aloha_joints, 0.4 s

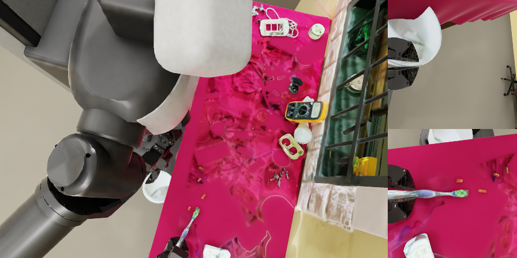R joints 64 -56 -28 -105 -1 -7 52, 162 -420 26, 13 43 -90, 96 -27 1, 12. L joints 14 2 -62 -82 -44 14 -42, -26 -264 -56, -26 -72 -65, -94 34 0, 5. Camera 148 -200 967, -5 17 -98, 96 26 0
[0.249, 0.029, -1.088, -1.440, -0.759, 0.251, -0.729, 0.06, 1.119, -0.971, -0.496, -1.835, -0.022, -0.129, 0.907, 0.13]

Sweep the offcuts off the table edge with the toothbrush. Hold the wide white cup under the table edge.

[0.204, 0.052, -1.148, -1.449, -0.692, 0.291, -0.694, 0.00, 1.174, -0.920, -0.497, -1.863, 0.022, -0.154, 0.874, 0.00]
